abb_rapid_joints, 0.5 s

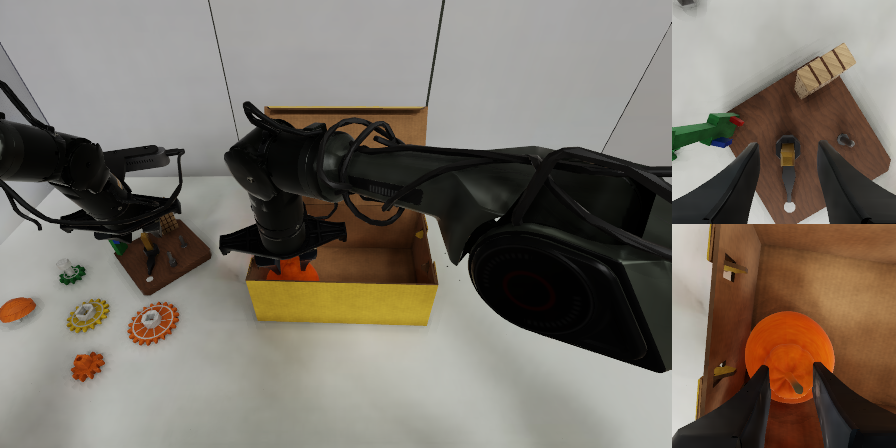R joints 51 133 -113 -13 64 46, 367 57 86, 24 3 -97, 12 -99 0, 29. L joints 0 112 -71 15 28 -26, 454 317 71, 40 10 -91, 23 -97 0, 41. Camera 15 -16 491, 73 1 -68, -1 -100 -2
T_ROB_R: MoveAbsJ [50.7,133.0,-112.9,-12.6,64.3,46.4], vmax, fine, tool0;
T_ROB_R: g_MoveTo 29.2;
T_ROB_L: MoveAbsJ [0.2,112.2,-71.1,14.7,28.1,-25.9], vmax, fine, tool0;
T_ROB_L: g_MoveTo 41.1;

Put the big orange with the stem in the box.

T_ROB_R: MoveAbsJ [50.5,133.3,-112.5,-12.1,63.4,46.2], vmax, fine, tool0;
T_ROB_R: g_MoveTo 41.9;
T_ROB_L: g_MoveTo 41.8;
